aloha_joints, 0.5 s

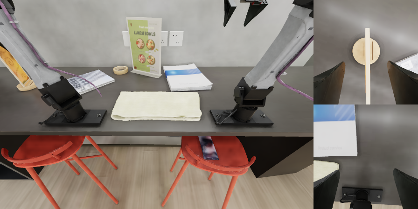R joints -1 80 101 -81 -3 -6, 271 -322 295, 51 5 -86, 9 -100 0, 87. L joints 67 110 104 -51 28 35, 238 722 191, 62 26 -74, 39 -92 1, 68. Camera -328 2 343, 77 1 -64, 1 -100 0
[1.173, 1.913, 1.822, -0.898, 0.495, 0.617, 0.78, -0.023, 1.388, 1.761, -1.412, -0.059, -0.105, 1.00]

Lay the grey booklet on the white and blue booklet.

[1.257, 1.776, 1.779, -1.013, 0.531, 0.702, 0.78, 0.260, 1.274, 1.570, -1.273, 0.060, 0.114, 1.00]
